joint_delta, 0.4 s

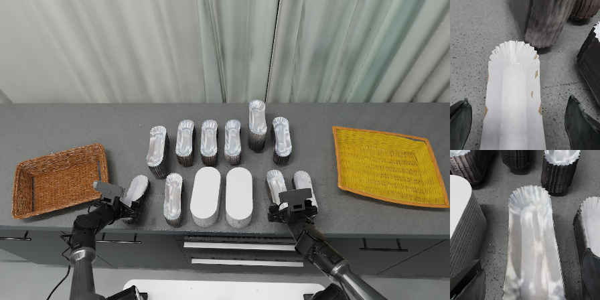R joints 33 59 -34 -45 26 62, 279 -191 121, 78 12 -61, 16 -99 0, 74. L joints 24 68 -38 -54 38 73, 302 313 99, 74 -20 -64, -27 -96 0, 74. Camera -106 -21 986, 56 2 -83, 0 -100 -2

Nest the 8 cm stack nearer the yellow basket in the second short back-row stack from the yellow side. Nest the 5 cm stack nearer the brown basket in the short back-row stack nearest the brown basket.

R496563594165421867505 L493556575341421687505
